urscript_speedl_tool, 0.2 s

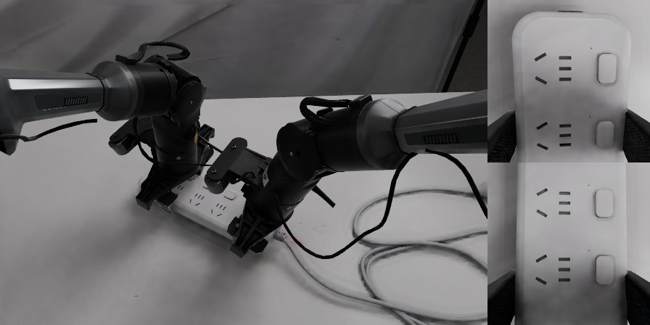R 4 444 341, -28 92 27, 52 -9 85, 73. L -116 441 415, -11 97 20, 52 -11 85, 73. Camera 483, -2 68 73, 100 3 0

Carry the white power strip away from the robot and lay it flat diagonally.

speedl(in_tool([0.000, 0.000, 0.000, 0.00, 0.00, 0.00]), a=5) # right
rq_move(84) # right
speedl(in_tool([-0.002, -0.002, -0.001, 0.00, 0.00, 0.00]), a=5) # left
rq_move(85) # left
